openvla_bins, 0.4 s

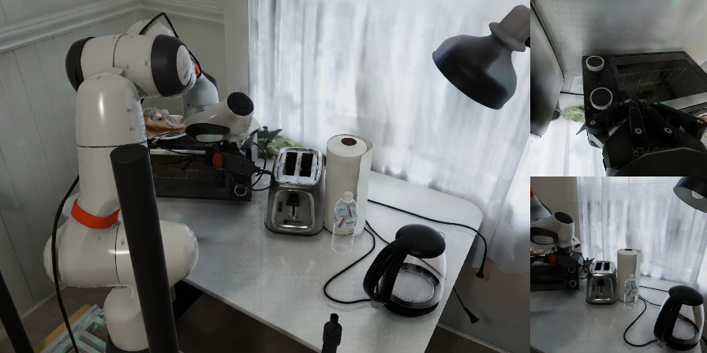R -135 -50 1475, -22 39 90, -97 -20 -14, 0. Camera 923, 0 -84 -54

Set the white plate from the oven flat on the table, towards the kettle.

128 117 90 121 126 174 0
